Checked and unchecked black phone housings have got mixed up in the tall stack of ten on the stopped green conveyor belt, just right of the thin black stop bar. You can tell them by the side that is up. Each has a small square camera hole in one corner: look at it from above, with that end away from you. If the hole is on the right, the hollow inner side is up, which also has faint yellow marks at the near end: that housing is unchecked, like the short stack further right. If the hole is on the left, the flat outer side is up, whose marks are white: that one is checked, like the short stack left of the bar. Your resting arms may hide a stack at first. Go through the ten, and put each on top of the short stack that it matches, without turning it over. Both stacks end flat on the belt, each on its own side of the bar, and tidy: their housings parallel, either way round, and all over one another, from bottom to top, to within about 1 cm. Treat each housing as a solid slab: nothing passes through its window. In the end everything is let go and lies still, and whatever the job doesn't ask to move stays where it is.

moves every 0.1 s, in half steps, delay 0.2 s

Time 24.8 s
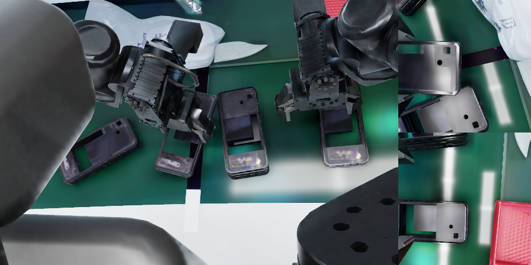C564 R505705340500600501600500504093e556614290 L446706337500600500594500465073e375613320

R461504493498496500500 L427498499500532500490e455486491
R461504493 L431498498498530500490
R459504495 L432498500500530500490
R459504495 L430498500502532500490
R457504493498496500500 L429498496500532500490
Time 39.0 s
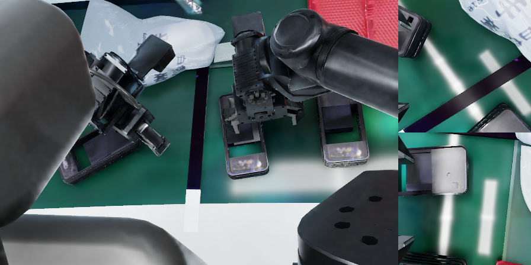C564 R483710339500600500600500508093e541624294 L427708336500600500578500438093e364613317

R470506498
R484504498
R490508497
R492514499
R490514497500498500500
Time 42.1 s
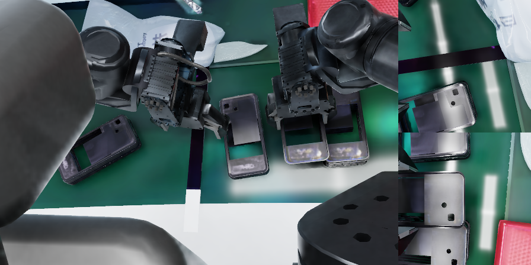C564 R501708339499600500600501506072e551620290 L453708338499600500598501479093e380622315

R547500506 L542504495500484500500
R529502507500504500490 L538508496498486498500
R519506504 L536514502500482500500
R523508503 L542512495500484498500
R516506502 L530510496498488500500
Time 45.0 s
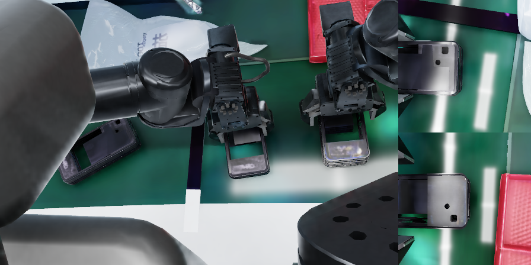C564 R515711339500600500600500502093e557617287 L472716338500600500600501510073e398628312

R488490501500500500500 L478458505500506500490
R482492502 L458460505502518500490
R478492503 L440466503502528500490e437466528
R474494503502498500500 L426480505500532500490e437462526
R474494501 L424488507502534502490
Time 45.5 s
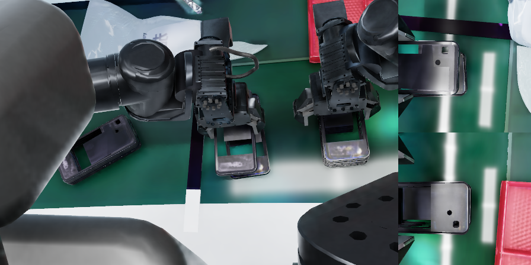C564 R513710339500600500600500502093e556617287 L467708337500600500600500500073e390625314

R470496500 L424494505502532502490
R470498498498498502500 L426496503500532500490
R466500498 L424498505500532502490
R468500500 L424498507502532502490
R464498500502498500500 L426498505502532502490
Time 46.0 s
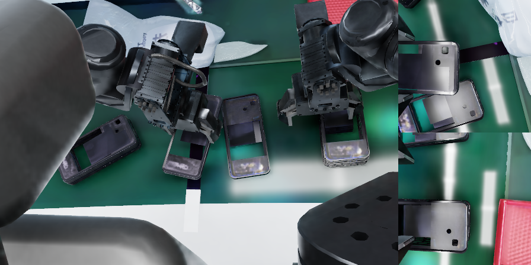C564 R506709339500600500600500504093e554618288 L449706336501600499595499469073e376617318

R462498499 L424498503500532502490
R457500495 L426498503500532502490
R455500495498498502500 L426496503500532502490
R453500496 L426496501500532500490e458484489
R453500497500496500500 L426496503502532502490e458486485
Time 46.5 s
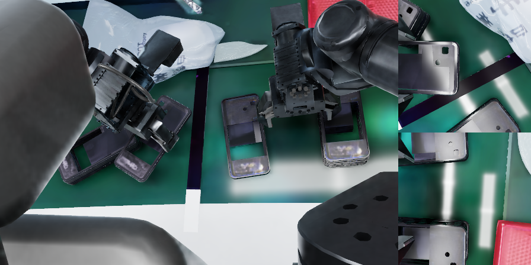C564 R497709339500600501600500505093e549621290 L431707336500600500581500441073e366610319

R451502498 L430498500500530500490
R449502498 L429496498500532500490
R447506498500498500500 L426500501500532502490
R449510496 L433504498500530502490
R468508498 L456502499500516502490
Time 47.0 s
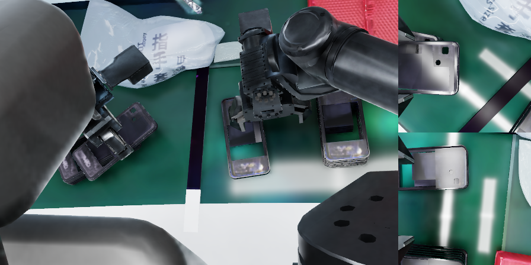C564 R485709339500600501600500508093e543624293 L412707336500600500558500419073e356606316

R471514497500498500500 L472506499500508500490
R472520499 L478512503500508500490
R467518496 L478512499500508502490
R482510498 L488506499
R490512497 L494502501
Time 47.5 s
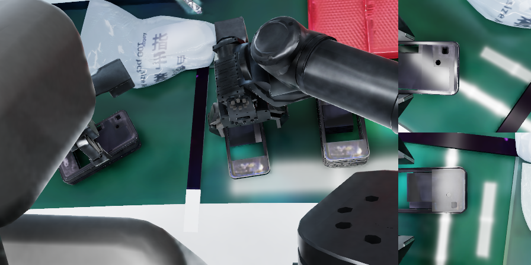C564 R476712338500600501600500509093e536627295 L404709336500600500546500411073e351603314

R494518501 L496502502
R494518499 L494504503
R496514498498498500500 L494506503
R496514498 L494506503
R496514500 L496504500
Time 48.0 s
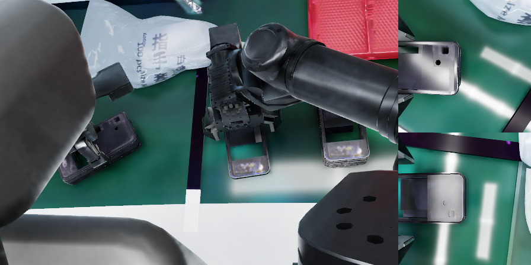C564 R473716338500600500600500510093e533628296 L403710335500600500545500411073e351603314

R494512503 L498504500
R496506502
hold
hold
hold
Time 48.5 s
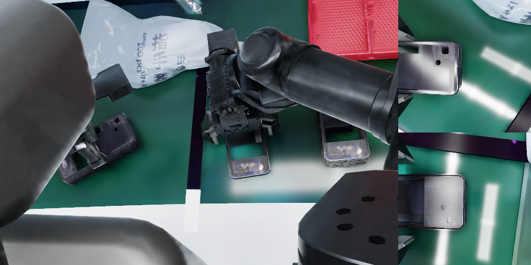C564 R472719338500600500599500511093e531628296 L402711335500600500545500411073e351603314

R502500502502500500486 L498500504500502500522
R504500502502500500486 L499500506500502500522
R504500500500500500470 L515490504500492500517
R504502498500500500477 L529480503500486500500
R502494498500500500486 L551484506500478500500
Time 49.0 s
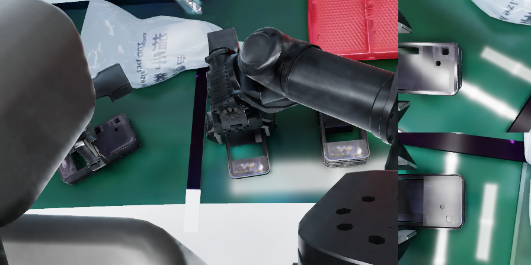C564 R472719338500600500599500510078e531628296 L402711336499600500546500411092e352603314

R502486498500500500488 L565490506500468500500
R502478500500502500488 L573498503500466498500
R504474502500502500488 L573502503500466498500
R512470503 L571502502500468500500
R521466504 L571502502500468500500e538540496
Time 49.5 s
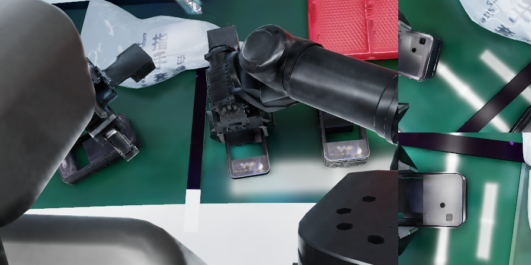C564 R473716338501600500599499510072e533628296 L417708337499600500567500426094e359609316

R535468508 L572502499500466498500e535540492
R545470507500502502490 L574504497500466496500
R559476507500504500490 L572502499500468498500
R567482508502504500490 L572500499498466500500
R571490508502504500490 L572502499500466500500
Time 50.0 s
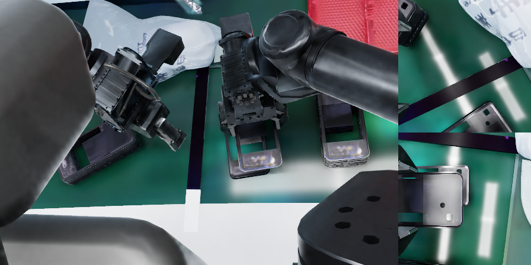C564 R480708338500600499600500509072e540625294 L435708337500600500587501450094e369617316

R575494507502506500490 L572502499500468498500
R575496507 L572504497498468498500
R577498505500504498490 L572506499500466498500
R577498505 L574512497500466498500
R573498507502506498490 L568516496498470500500
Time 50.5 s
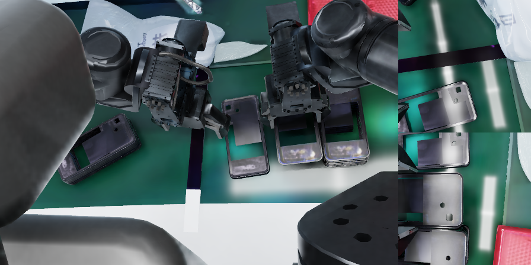C564 R498707339499600500600501506072e551620290 L454708338499600500598501480094e380624314

R547498506 L542510497498482500500
R533502504 L532516498500486498500
R529506503 L530522502502484500500
R533504504 L532522496500486500500
R527502503 L526516499500490498500
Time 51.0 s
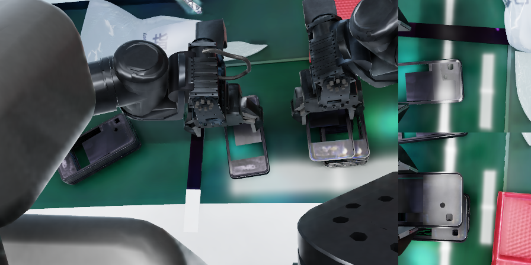C564 R510707339500600500600500503072e556617287 L466712338499600500600501502094e391628311

R517504504 L516518502500494498500e519496504
R510504503500502500490 L508518501e515492506
R504504502 L502514504502498502500
R504504502 L504512503
R504506502 L506514501
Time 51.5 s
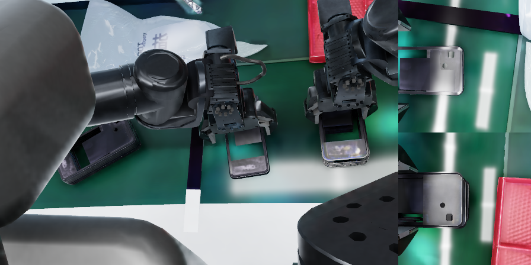C564 R515709340500600500600500503072e557616287 L471717338500600499600500509094e397629310

R504506500 L504516502
R502504500 L504512500500498500500
L502506500
hold
hold
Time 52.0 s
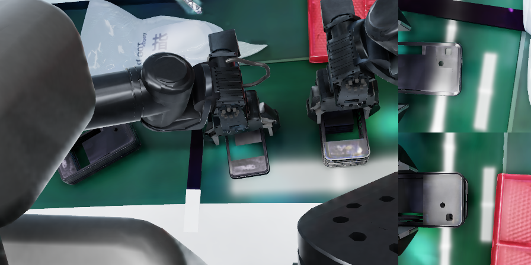C564 R516710340500600500600500502072e557616287 L472720338500600500599500510094e400630310

hold
R500502498500500500522 L500500502500500500466
R500504498500500500522 L500500500500500500466
R500480498500500500517 L502500500500500500475
R498454498500500500505 L502500500500500500488
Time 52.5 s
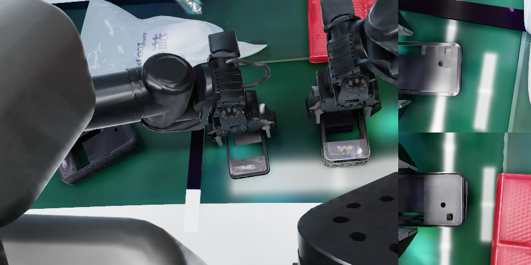C564 R516710340500600500600500502083e557616287 L472720338500600500599500510079e400630310

R503434506 L500494500500500500488
R503426508 L498488500500500500488
R503442508 L498488502
R503472508 L492470503500504500490
R503490506 L484450502500506500490
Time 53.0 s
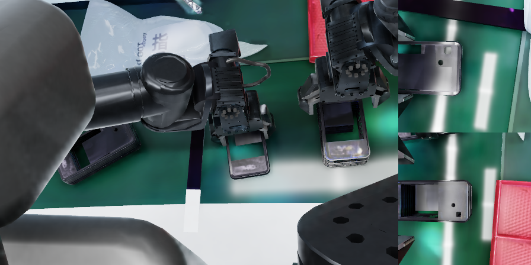C564 R515698339500600499600500502093e561612286 L472719338500600500600500510073e399629310

R502496504 L464446504502516500490
R502496504 L450452502502524500490e437466530
R502496502 L434466504500528500490e435462528
R502496502 L430474504502532500490
L426484503500532502490
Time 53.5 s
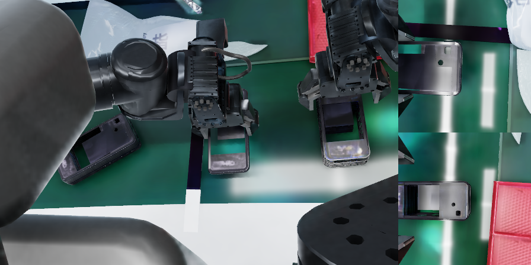C564 R516696340500600500600500503093e561611286 L465708337500600499600500496073e388625314

L428488501500534502490
L426492503502532500490
L424496503502532500490
L424498501500534502490
L426496503500532502490
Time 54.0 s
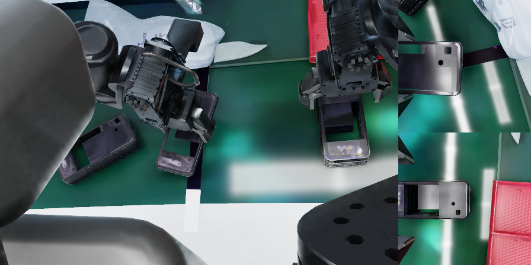C564 R516695340500600500600500503093e562611285 L447705336501600500594499465073e374617317

L426496503502532502490
L426498501502532502490
L425498499500532500490
L425498499500532500490
L426498501500532502490
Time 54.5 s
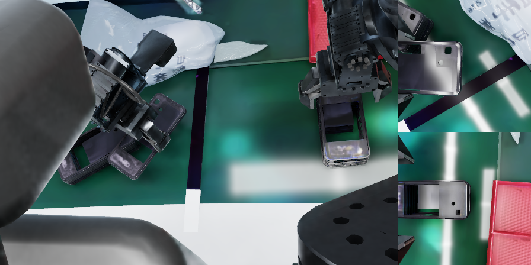C564 R516695340500600500600500502093e562611285 L428705336500600500578500438073e363611317

L429498498500532502490e462486484
L458496499500518502490e474496487
L465498496500514500490
L461502497500520498490
L455502497500518500490
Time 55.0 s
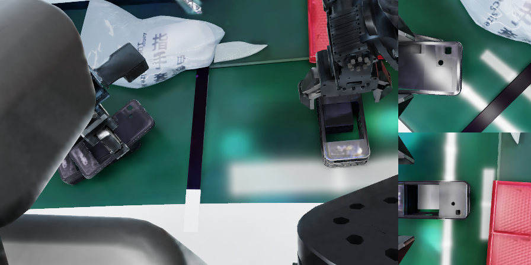C564 R516695340500600500600500502093e562611285 L412705336500600500560500420073e355606315

L472500499500512502490
L478504499500510502490
L482510498500510500490
L482510498500506500490
L484508500500506500490
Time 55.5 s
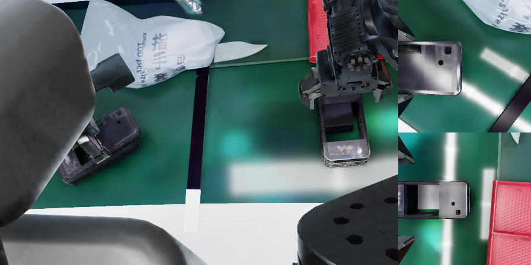C564 R516695340500600500600500502093e562611285 L405706335500600500549500413073e351604313

L486506500
L492502499
L494506501500502500490
L496512500
L496512498
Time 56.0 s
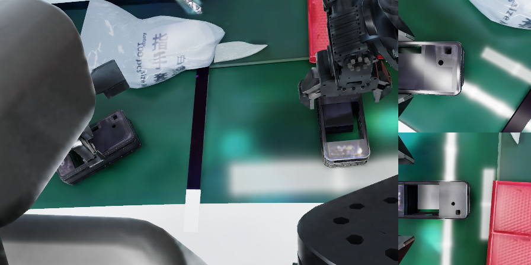C564 R516695340500600500600500502093e562611285 L402708335500600500546500411073e349603312

L498506498
hold
hold
hold
L500502500500502500522
L500504500500502500522
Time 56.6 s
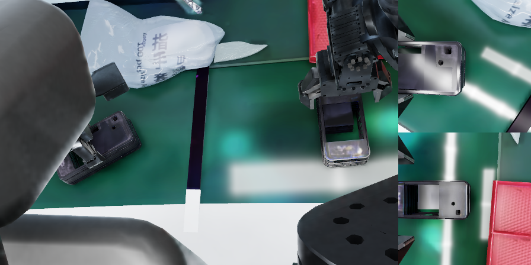C564 R516695340500600500600500502093e562611285 L401709335500600500545500411073e349603312

L500478500500500500517
L500454502
L499428508
L499414506
L499446510
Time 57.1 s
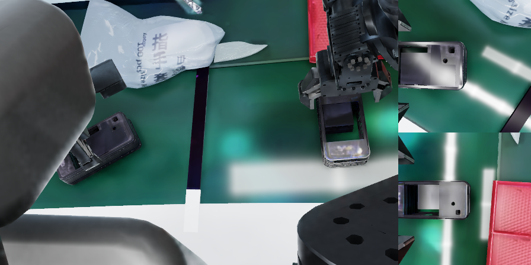C564 R516695340500600500600500502093e562611285 L401704334500600499545499411094e348601312

L501482510
hold
hold
hold
hold
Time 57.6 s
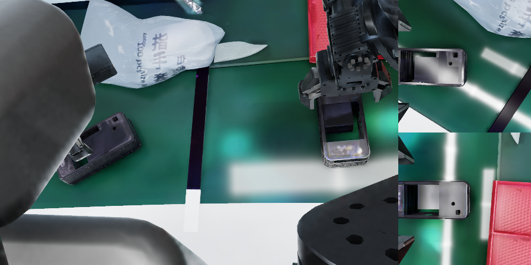C564 R516695340500600500600500502093e562611285 L401695335500600500545500411094e346597312

hold
hold
hold
hold
hold
